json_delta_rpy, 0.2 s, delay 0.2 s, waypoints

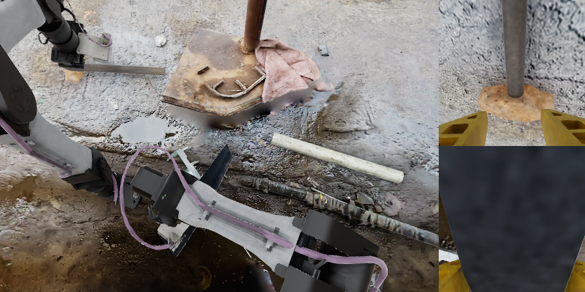R 33 67 36, 2 -3 -100, 24 97 -3, 65. L 288 512 91, 14 23 -96, -93 -30 -21, 42. Camera 15 -5 708, 26 10 -96, 36 -93 -1

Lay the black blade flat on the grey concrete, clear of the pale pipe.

{"right": {"position": {"x": 2.3, "y": 7.0, "z": 50.6}, "rotation": {"roll": 3.0, "pitch": -0.6, "yaw": -0.2}, "grip": 0.25}, "left": {"position": {"x": -0.4, "y": 0.5, "z": 0.2}, "rotation": {"roll": 0.0, "pitch": 0.6, "yaw": -0.3}, "grip": 0.46}}
